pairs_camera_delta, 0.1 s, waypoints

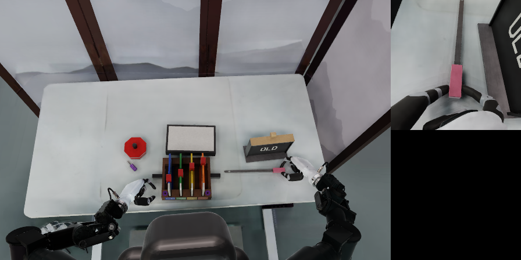R 349 161 1330, -70 33 63, -9 -92 37, 15, tips -29 133 182, -34 166 190, -34 130 137, -57 132 135, -75 133 133. L -155 236 1244, 82 24 52, -2 -90 44, 25, tips 48 128 182, 54 169 189, 48 129 136, 70 131 131, 89 132 128. Camera 1275, 2 -43 -90

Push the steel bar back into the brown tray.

R: position x=-9 y=-6 z=-56 rotation rx=+3.0 ry=+0.8 rz=+4.5 grip=-15 | L: position x=+0 y=+0 z=+0 rotation rx=-0.1 ry=+0.2 rz=+0.2 grip=-3 thumb thumb_x=+0 thumb_y=+0 thumb_z=+0 index index_x=+0 index_y=+0 index_z=+0 little little_x=+0 little_y=+0 little_z=+0
